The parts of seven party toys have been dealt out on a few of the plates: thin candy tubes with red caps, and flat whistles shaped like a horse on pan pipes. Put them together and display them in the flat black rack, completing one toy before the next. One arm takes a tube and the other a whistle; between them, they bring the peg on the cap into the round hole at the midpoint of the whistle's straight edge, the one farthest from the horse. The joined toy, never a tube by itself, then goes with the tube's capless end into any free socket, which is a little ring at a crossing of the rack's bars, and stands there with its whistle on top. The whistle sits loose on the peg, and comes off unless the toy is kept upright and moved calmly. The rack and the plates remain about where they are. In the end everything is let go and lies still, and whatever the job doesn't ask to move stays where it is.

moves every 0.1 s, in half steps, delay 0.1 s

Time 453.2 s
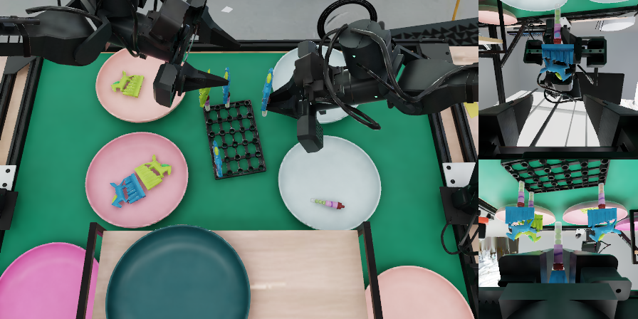C567 R513650338411545504495501400010 L502625343595519476525499597067

hold
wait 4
R494506500
R476514497500492500492
R456532495501484498492
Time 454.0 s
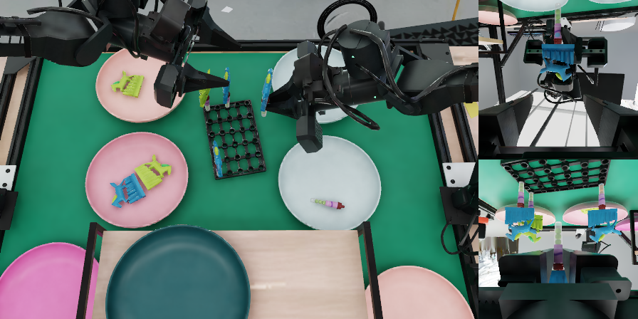C567 R511652338411546503496500400010 L502626343595519476525499597067

R442546493501480498492
R436558489500478500492
R438566485498476499492
R446568486498478499492
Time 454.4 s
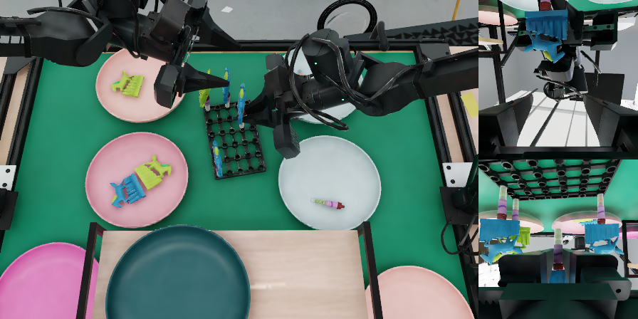C567 R500663336412546489512499401010 L502626343595519476525499597067

R460558488499482502492
R476540491499488502492
R489514497
hold
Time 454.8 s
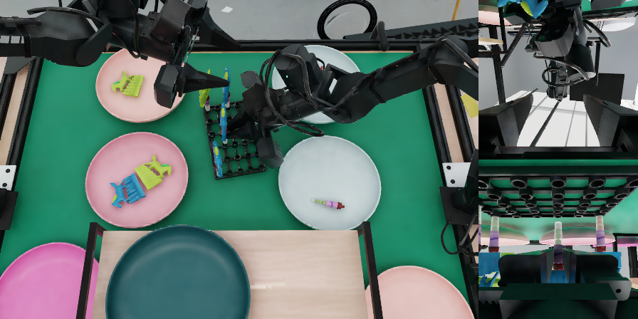C567 R494672334413546481521498402010 L502626343595519476525499597067

hold
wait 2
R500506500
R501512502
R502518501
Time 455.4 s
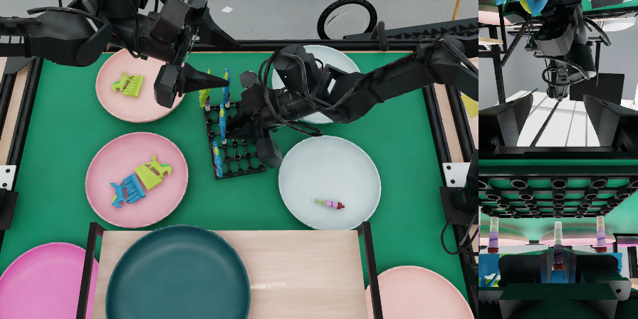C567 R494673334413545481521498402010 L502626343595519476525499597067

R502514501501500498492
R500510500
R501510502
R498506499
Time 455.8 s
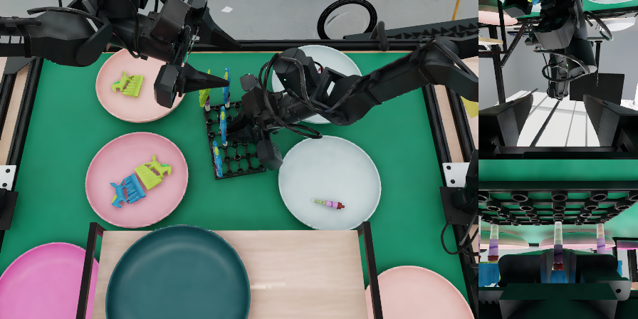C567 R495675334413546481521498402010 L502626343595519476525499597067

R496502499
R497500495
R500502494
R503502497
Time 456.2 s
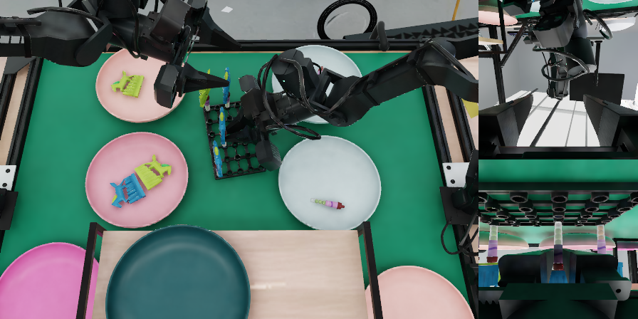C567 R494675334413546481521499402010 L502626343595519476525499597067

R506502500
R506502502
R503502505
R499502504
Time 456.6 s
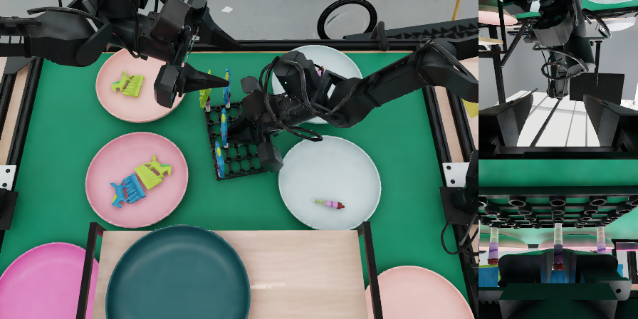C567 R495676334413546481521499402010 L502626343595519476525499597067

R495500503
R496504501
R497504497
R499504498
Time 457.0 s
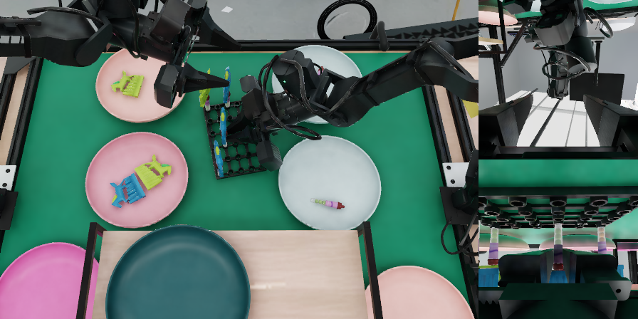C567 R494676334413546481521499402010 L502626343595519476525499597067

R501508498
R501508498
hold
hold
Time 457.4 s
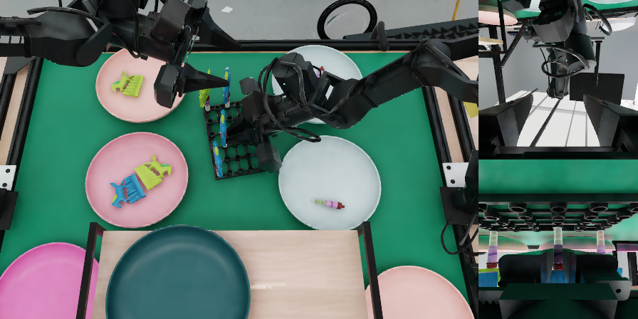C567 R494677334413546481521499402010 L502626343595519476525499597067

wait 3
R501500502500500500516
R501500502500500500516
R500500500500500500513
hold
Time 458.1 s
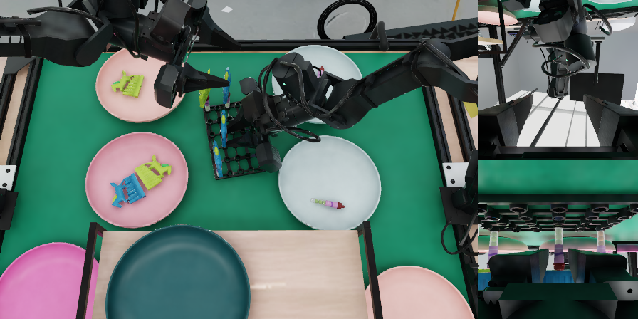C567 R494677334413546481521499402024 L502626343595519476525499597067

hold
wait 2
R510496503
R515490505
R517488505
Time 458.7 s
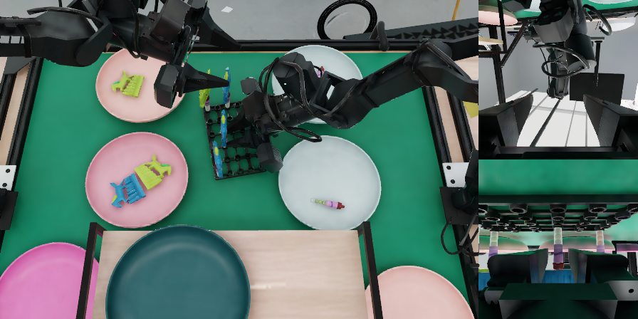C567 R496676334413546481521498402024 L502626343595519476525499597067

R516490503
R516490503
R514492502
R518488503
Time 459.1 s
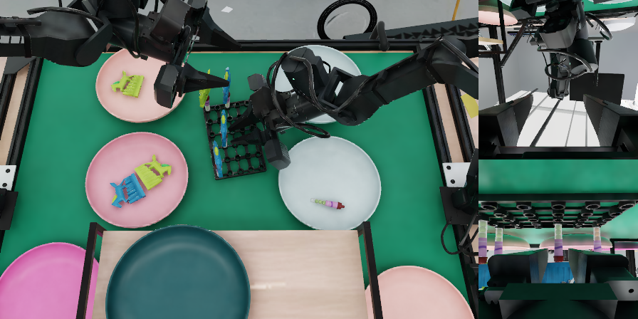C567 R499675335413546481521498402024 L502626343595519476525499597067

R522484503
R524482503
R522484504
R516490503
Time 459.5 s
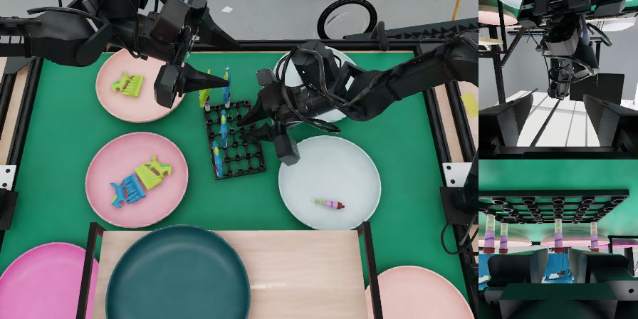C567 R503671336413546481521498402024 L502626343595519476525499597067

R510494501
R504498499
hold
hold
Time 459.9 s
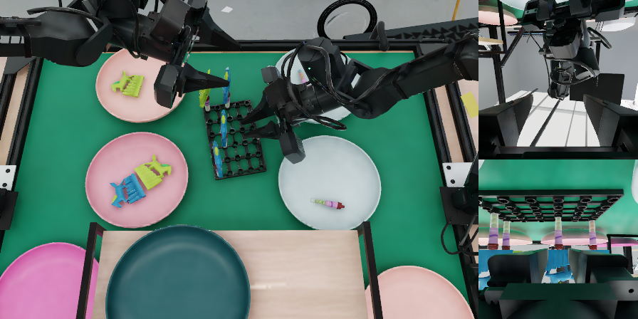C567 R505670336413546481521498402024 L502626343595519476525499597067

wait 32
R505500506507496496500 L490506505488492507500
R510500509515490492500 L483516509475486513500
R513502512517488491500 L479518513470484518500
R514502510516486490500 L481518513470484518500
R513502512516486490500 L480516511470484518500
